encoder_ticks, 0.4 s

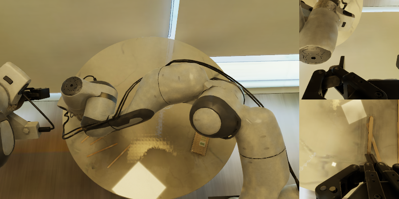R joints 17 55 47 -92 -47 126 -32, 386 260 38, 0 2 -100, -93 -36 0, 4. L joints 2 -64 8 -159 3 127 4, 354 365 411, 52 0 -85, -1 100 0, 87. Camera -10 29 1117, 42 -2 -91, -4 -100 0
2243,2672,2588,1004,1510,3487,1688,4,2066,1321,2140,234,2087,3494,2098,87

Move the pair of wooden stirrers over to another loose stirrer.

2240,2656,2607,967,1495,3478,1631,0,2066,1321,2140,234,2087,3494,2098,88
